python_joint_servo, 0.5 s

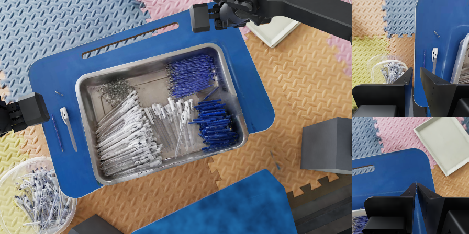R joints -28 127 110 -59 15 45, 435 -177 77, 34 -9 -94, -25 -97 0, 2. L joints 52 104 88 -67 0 -1, 366 374 119, 14 0 -99, -5 -100 -1, 13. Camera 137 81 761, 16 -7 -98, -38 -92 0
right.servo_j([-0.491, 2.209, 1.912, -1.022, 0.254, 0.783])
right.gripper.move(0.002)
left.servo_j([0.903, 1.807, 1.544, -1.167, -0.008, -0.024])
left.gripper.move(0.013)

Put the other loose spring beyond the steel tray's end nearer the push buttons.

right.servo_j([-0.490, 2.253, 1.728, -0.800, 0.252, 0.781])
right.gripper.move(0.000)
